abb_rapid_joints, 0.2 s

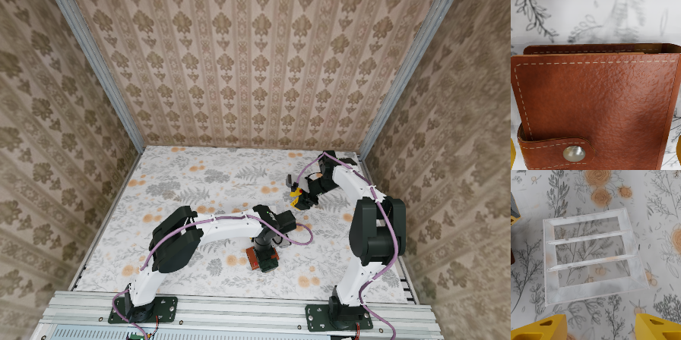R joints 0 105 83 -63 -41 -83, 351 -176 128, 2 66 -75, 100 -3 0, 39. L joints -67 124 96 -61 -1 4, 185 -63 26, 0 0 -100, -93 -38 0, 93. Camera -116 -40 837, 65 1 -76, 3 -100 1
T_ROB_R: MoveAbsJ [-0.2,105.1,83.4,-62.8,-40.6,-82.6], vmax, fine, tool0;
T_ROB_R: g_MoveTo 39.2;
T_ROB_L: MoveAbsJ [-66.7,124.3,95.8,-61.5,-0.6,4.1], vmax, fine, tool0;
T_ROB_L: g_MoveTo 93.2;

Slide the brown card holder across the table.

T_ROB_R: g_MoveTo 40.3;
T_ROB_L: MoveAbsJ [-66.7,125.2,95.0,-59.7,-0.8,4.2], vmax, fine, tool0;
